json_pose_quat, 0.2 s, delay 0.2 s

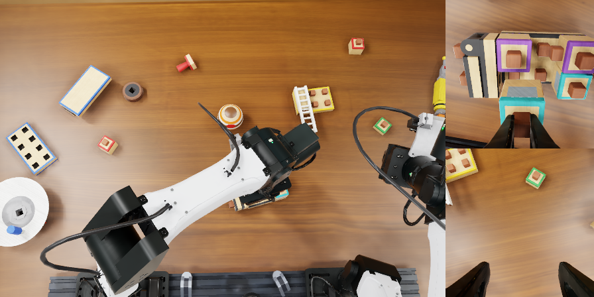R 233 -318 195, 49 -11 -87, -24 -97 -1, 53. L 195 -48 108, -1 -3 -100, 29 -96 3, 13. Camera 33 30 903, 31 0 -95, -2 -100 0
{"right": {"position": [0.233, -0.318, 0.195], "rotation": [0.028, 0.959, -0.118, 0.257], "gripper": 0.053}, "left": {"position": [0.195, -0.048, 0.108], "rotation": [0.016, 0.989, 0.146, -0.010], "gripper": 0.013}}

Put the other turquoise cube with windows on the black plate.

{"right": {"gripper": 0.054}, "left": {"position": [0.179, -0.054, 0.098], "rotation": [0.023, 0.991, 0.130, -0.014], "gripper": 0.000}}
